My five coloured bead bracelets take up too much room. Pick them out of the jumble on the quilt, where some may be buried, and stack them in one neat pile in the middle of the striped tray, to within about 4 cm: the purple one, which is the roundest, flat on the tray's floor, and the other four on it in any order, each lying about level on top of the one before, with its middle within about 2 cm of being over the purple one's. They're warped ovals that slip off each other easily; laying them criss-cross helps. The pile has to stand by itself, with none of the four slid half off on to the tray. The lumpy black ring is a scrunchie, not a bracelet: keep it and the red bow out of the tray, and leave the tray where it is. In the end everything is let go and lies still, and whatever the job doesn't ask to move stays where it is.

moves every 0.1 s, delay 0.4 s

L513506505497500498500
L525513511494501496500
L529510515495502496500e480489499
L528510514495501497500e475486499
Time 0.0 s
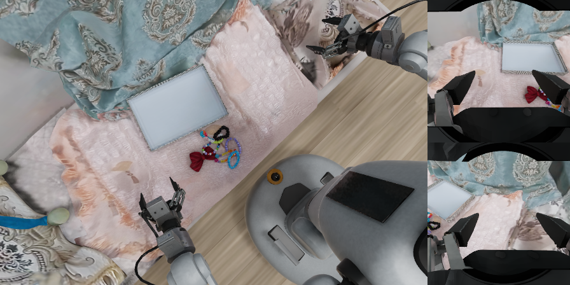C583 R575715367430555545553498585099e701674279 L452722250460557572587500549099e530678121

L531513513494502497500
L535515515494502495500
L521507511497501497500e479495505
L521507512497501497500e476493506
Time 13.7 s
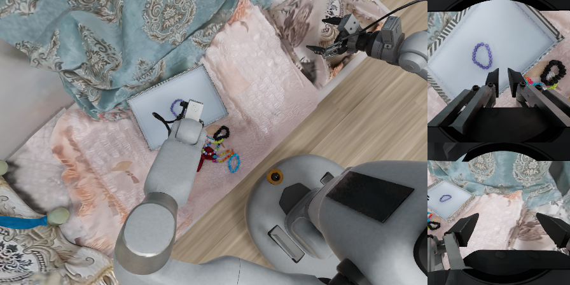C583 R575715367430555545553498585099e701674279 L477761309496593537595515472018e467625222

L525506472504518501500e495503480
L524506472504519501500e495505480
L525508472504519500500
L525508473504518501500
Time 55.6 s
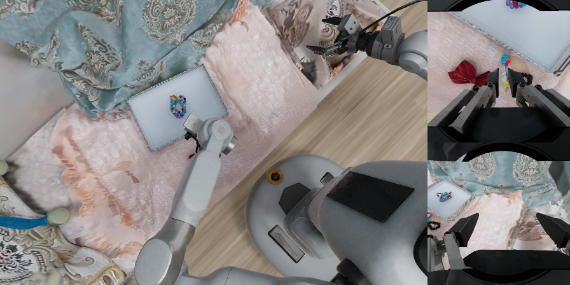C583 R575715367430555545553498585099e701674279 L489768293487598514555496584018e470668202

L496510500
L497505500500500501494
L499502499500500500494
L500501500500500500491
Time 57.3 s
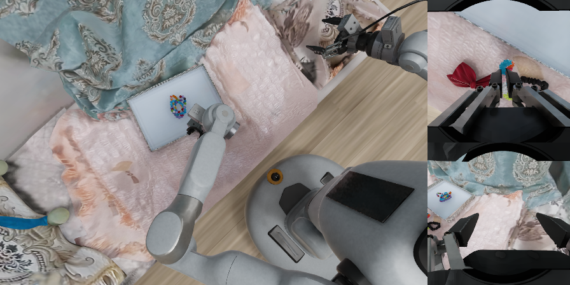C583 R575715367430555545553498585099e701674279 L488777291481598493556517581010e474671216

L500487497
L500477498
L498482500e494483501
L500493501e497488504
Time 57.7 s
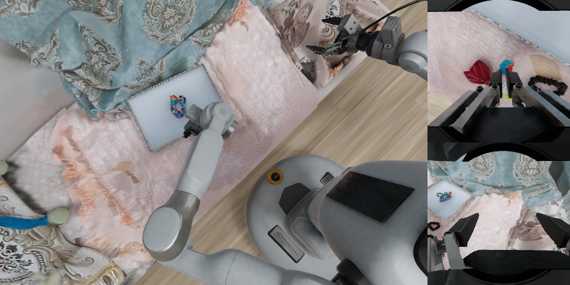C583 R575715367430555545553498585099e701674279 L484775285479597487555523580010e472666218

hold
hold
hold
hold
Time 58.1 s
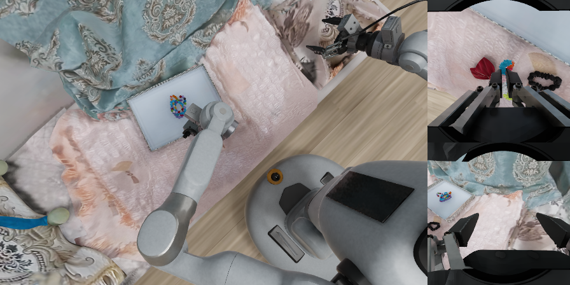C583 R575715367430555545553498585099e701674279 L484769284479597487555522580010e471662217

L493494509506496499500
L486489517512492497500
L480487520515490497500
L481489520515491497500
L483491520514491496500
L481493520514491496500
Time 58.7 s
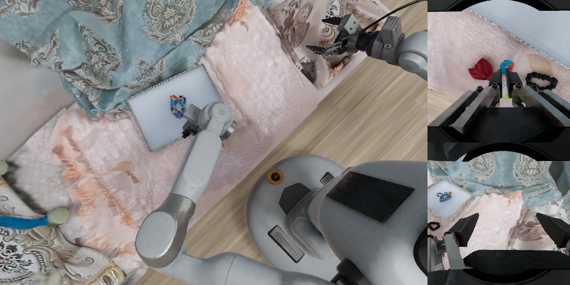C583 R575715367430555545553498585099e701674279 L483768286481598492553517583010e470661215

L480495521514490497500
L479497520514490497500
L480498520514491496500
L478499519514490497500e504515482
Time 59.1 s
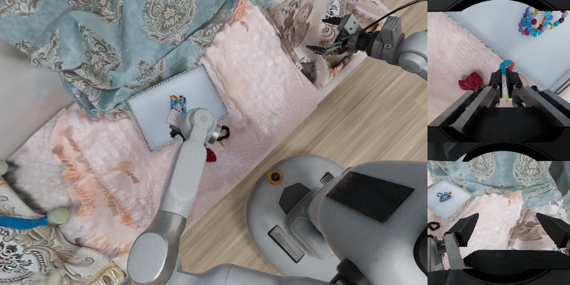C583 R575715367430555545553498585099e701674279 L476764295486598511542496591010e467659206

L485500511508494498500e504514489
L489502509506495498500
L487500513508494498500
L485501511508494498500
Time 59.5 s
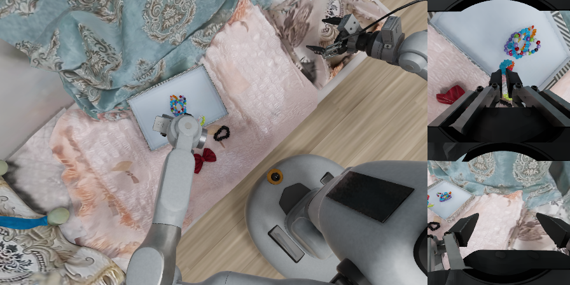C583 R575715367430555545553498585099e701674279 L470762304489596527531477592010e467661200

L490501504505496499500
L492501504504497499500
L493501506504497499500
L492502505504497499500
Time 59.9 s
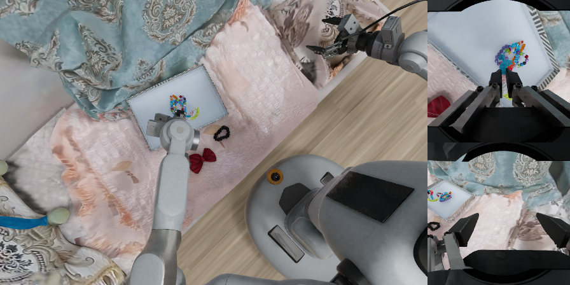C583 R575715367430555545553498585099e701674279 L465762310489592538522465591010e468665196

L493502505504497499500e504509496
L493501504503497499500e504510496
L493501504503497499500
L493501505504497499500
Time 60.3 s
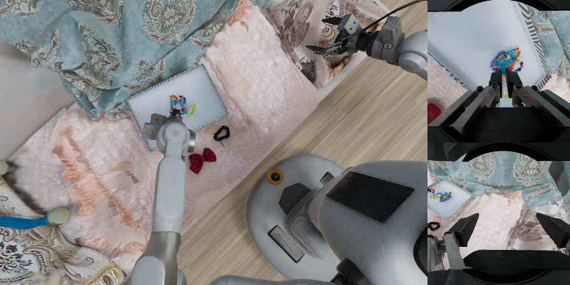C583 R575715367430555545553498585099e701674279 L462762313488588545516457589010e469667194

L496502502502498499500
L498502499
L498500499
hold
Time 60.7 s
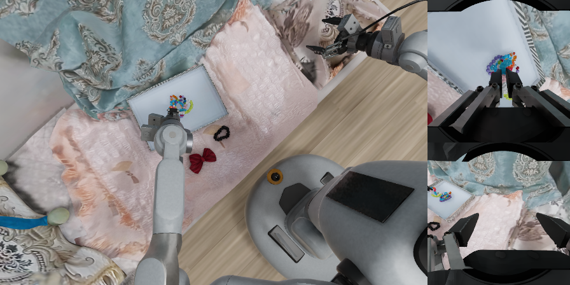C583 R575715367430555545553498585099e701674279 L460762315488587549513453587010e470669193

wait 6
L495502508500507500500
L490504516500513500500
L486508516501513501500
L487514510500512501500
L492517503499508501500
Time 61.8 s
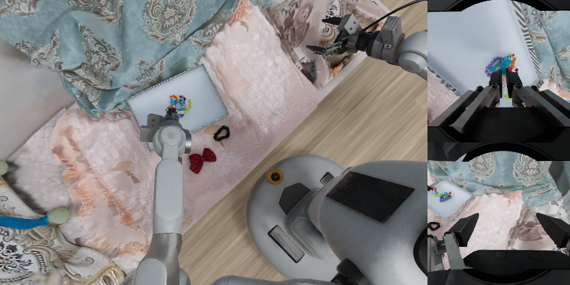C583 R575715367430555545553498585099e701674279 L459763315488586550511451586010e470670193

L494515501500503501500
L498511500
L501509499
L501504500500501500514
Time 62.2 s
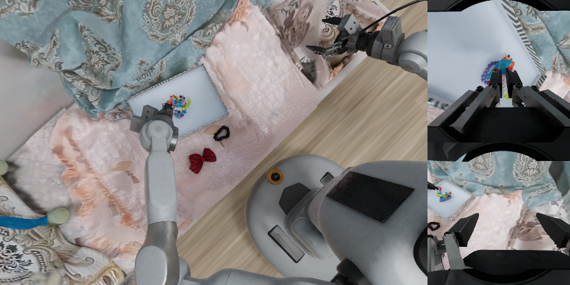C583 R575715367430555545553498585099e701674279 L456766321499586552529451582010e470669200

L501502500
hold
L502500501500500500493
L502500501500500500491
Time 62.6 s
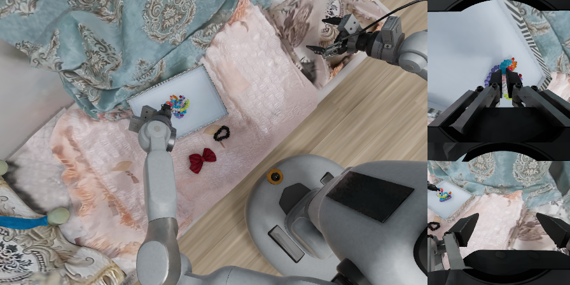C583 R575715367430555545553498585099e701674279 L455770321499585552530451582011e471670202

L501500501500500500493
hold
hold
hold
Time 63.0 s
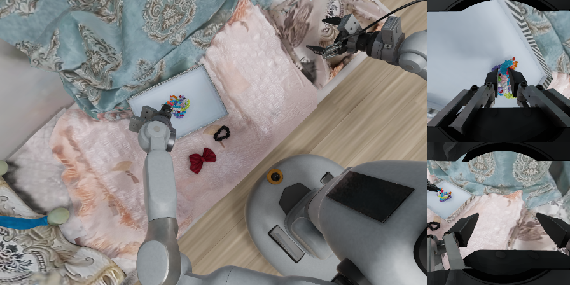C583 R575715367430555545553498585099e701674279 L455770321499586552530451582018e471671202

hold
L501500500500500500507
L500500500500500500507
L500500500500500500505
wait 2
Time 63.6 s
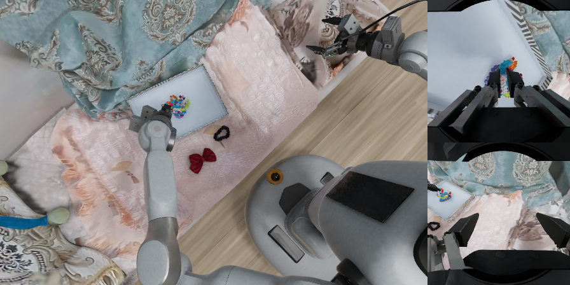C583 R575715367430555545553498585099e701674279 L455770321499586552530451582014e471671202

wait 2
L501495496
L501489493
L500479489
L500471488e496494478
L501462488501500500540e496492475
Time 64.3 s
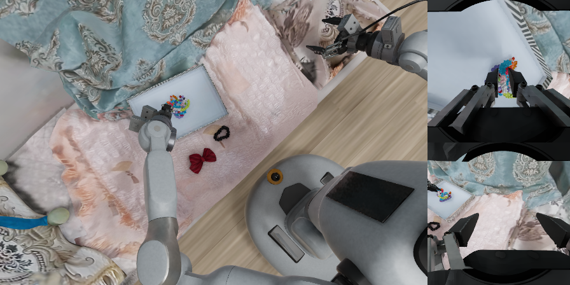C583 R575715367430555545553498585099e701674279 L455770321499586552530451582020e471670201

L503457489501501500540
L504456494501501500540
L503457499501501500540
L503475501501501500538
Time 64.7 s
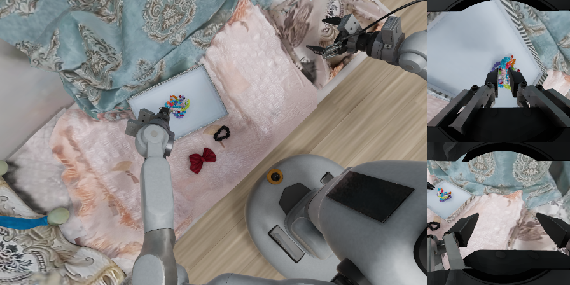C583 R575715367430555545553498585099e701674279 L454763317499586551530451582020e469668196

L501491501501501500525
L501501499500500500510
hold
hold
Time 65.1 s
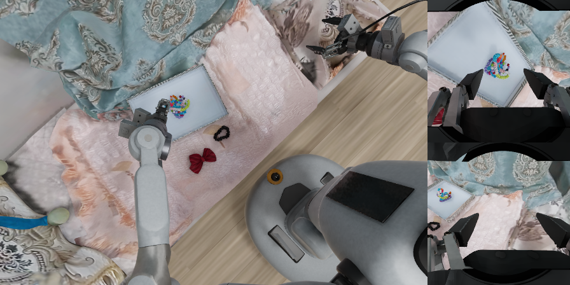C583 R575715367430555545553498585099e701674279 L455747313499586551530451582074e467663188

hold
hold
hold
hold
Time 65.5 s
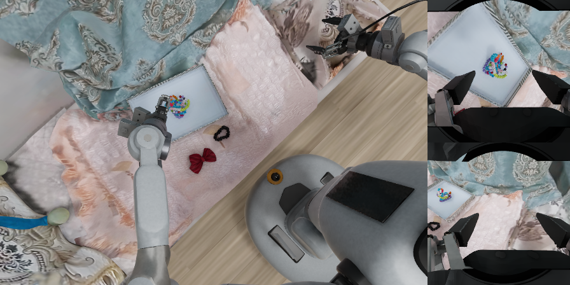C583 R575715367430555545553498585099e701674279 L455745314499585552530450581098e467662188

hold
hold
hold
hold
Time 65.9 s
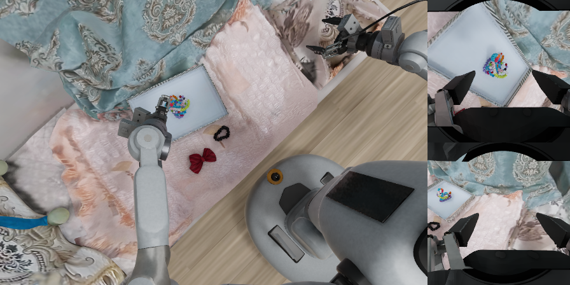C583 R575715367430555545553498585099e701674279 L455745314499585552530450582098e467662188

hold
hold
hold
hold
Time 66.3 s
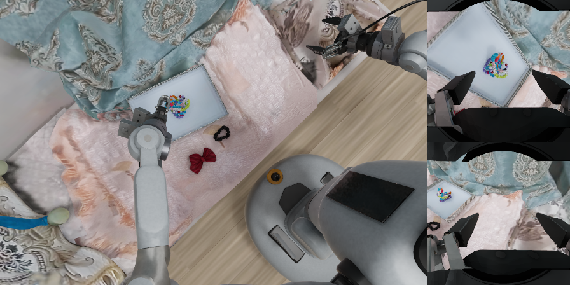C583 R575715367430555545553498585099e701674279 L455745314499585552530451582098e467662188

done
